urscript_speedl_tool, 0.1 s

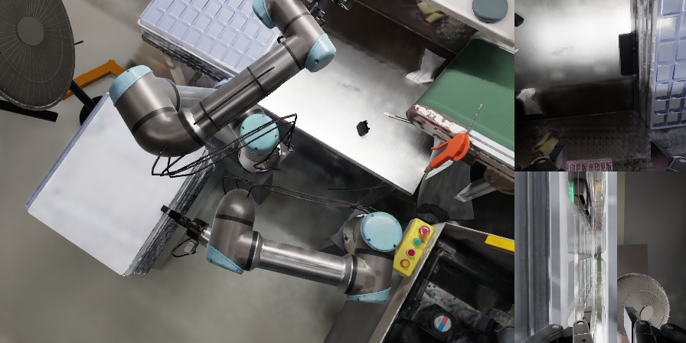R -333 1571 233, -85 8 52, -8 -100 2, 37. L 204 1041 752, 31 87 39, -78 -1 63, 88. Camera 1478, 0 97 23, 100 0 0

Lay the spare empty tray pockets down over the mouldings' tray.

speedl(in_tool([0.000, -0.009, -0.033, -0.04, 0.00, 0.00]), a=5) # right
rq_move(127) # right
speedl(in_tool([0.000, 0.000, 0.000, 0.00, 0.00, 0.00]), a=5) # left
rq_move(0) # left
